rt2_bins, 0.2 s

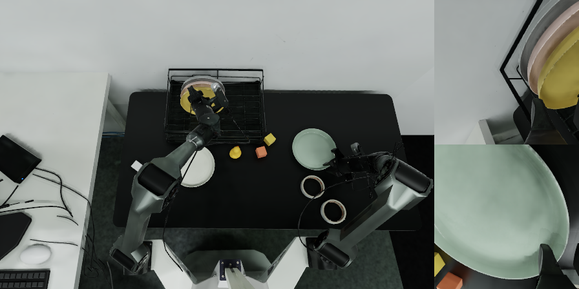R 306 -413 35, 20 39 -90, -84 -41 -36, 20. L 536 105 218, 78 26 -57, -45 -39 -80, 29. Camera 30 40 1094, 34 -1 -94, -3 -100 0

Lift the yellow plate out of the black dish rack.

0 127 129 152 129 128 131 202 134 129 124 128 130 126 180
